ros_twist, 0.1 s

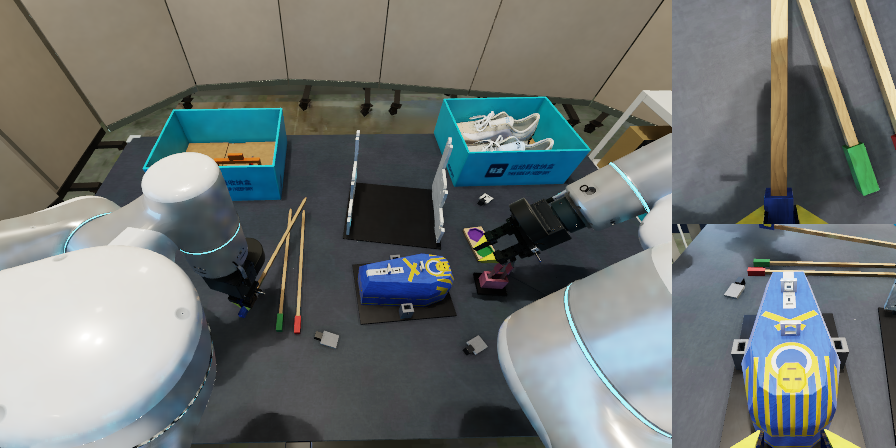R 502 -299 152, -5 71 -71, 100 7 0, 30. L 423 230 80, -1 -1 -100, -34 -94 1, 14. Camera 141 35 736, 61 -2 -79, -3 -100 0

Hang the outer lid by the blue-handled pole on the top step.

right_twist: {linear: {x: 0.000, y: 0.000, z: 0.000}, angular: {x: 0.00, y: 0.00, z: 0.00}}
right_gripper: {position: 0.030}
left_twist: {linear: {x: 0.032, y: 0.113, z: 0.105}, angular: {x: 0.04, y: -0.05, z: -1.19}}
left_gripper: {position: 0.000}
